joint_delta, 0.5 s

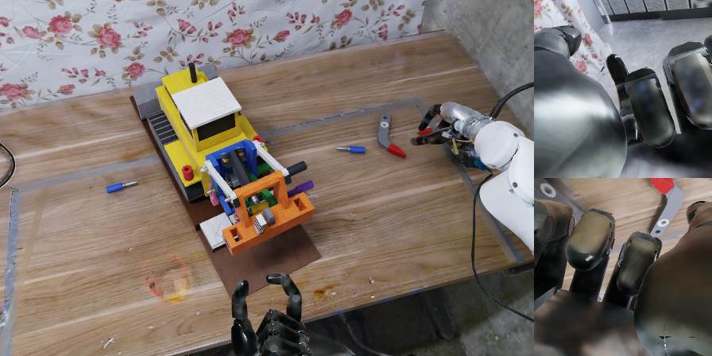R joints -60 -38 4 -114 -37 -47 36, 577 -412 124, 53 47 -70, -63 77 4, 33, tips 50 -132 244, 52 -176 243, 48 -134 149, 70 -130 139, 78 -143 115. L joints 84 27 27 -98 -133 63 -32, 296 36 275, 76 10 64, -21 -90 39, 29, tips -26 137 239, -26 174 239, -7 147 143, 14 148 139, 24 161 123. Camera 64 92 893, 54 -16 -83, -29 -96 0

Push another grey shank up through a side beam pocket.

R595535362577421411466503t500500500i500500500r500500500 L511552524451456494501503t500500500i500500500m500500500
